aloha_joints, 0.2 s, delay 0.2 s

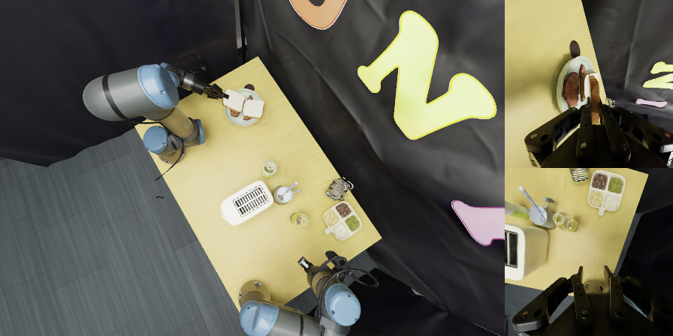R joints -48 -57 -119 -93 91 26, 280 -341 295, 0 1 -100, 26 -97 -1, 45. L joints -16 -88 -146 -81 37 50, 379 492 103, 66 -63 -42, 31 -28 91, 14. Camera 224 -31 1158, 8 13 -99, 86 -51 0
[-0.275, -1.536, -2.549, -1.413, 0.643, 0.876, 0.16, -0.835, -0.996, -2.081, -1.626, 1.583, 0.462, 0.52]

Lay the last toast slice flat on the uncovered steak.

[-0.269, -1.638, -2.575, -1.292, 0.646, 0.882, 0.16, -0.835, -0.996, -2.081, -1.626, 1.583, 0.462, 0.51]
